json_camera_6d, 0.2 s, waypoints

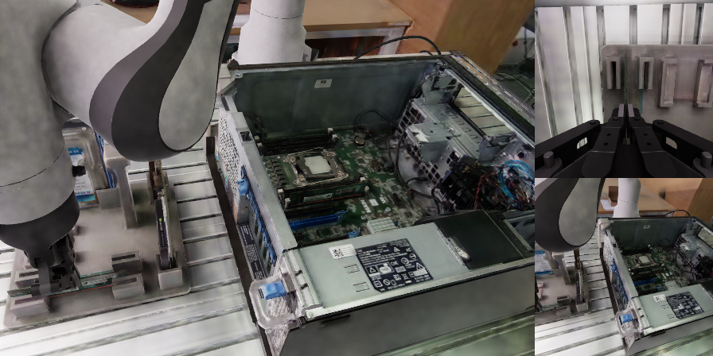R -240 116 462, -12 70 71, -28 -71 65, 2. Camera 485, 12 -70 -71
{"arm": {"position": [-0.240, 0.116, 0.462], "rotation": [-0.952, 0.127, -0.280, -0.285, -0.707, 0.647], "gripper": 0.002}}

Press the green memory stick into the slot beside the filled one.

{"arm": {"position": [-0.236, 0.092, 0.437], "rotation": [-0.953, 0.129, -0.276, -0.284, -0.706, 0.649], "gripper": 0.000}}
